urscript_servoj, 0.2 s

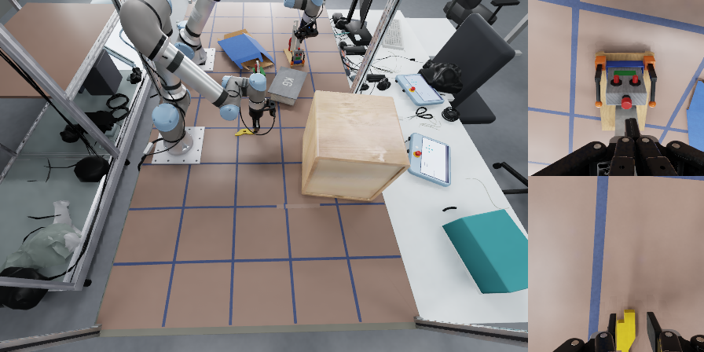R joints 83 -84 131 -134 -91 -12, 410 -291 41, -6 0 -100, 12 -99 0, 32. L joints -93 -126 -67 -84 111 75, 704 303 181, -7 36 -93, -98 -19 0, 1. Camera 421 -1124 993, 3 49 -87, 100 -3 2
servoj([1.4558, -1.4731, 2.2867, -2.3401, -1.5931, -0.2179]) # right
rq_move(164) # right
servoj([-1.6167, -2.2003, -1.1666, -1.4579, 1.9317, 1.3068]) # left
rq_move(253) # left

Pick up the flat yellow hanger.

servoj([1.4488, -1.4873, 2.3324, -2.4217, -1.5840, -0.2256]) # right
rq_move(162) # right
rq_move(255) # left
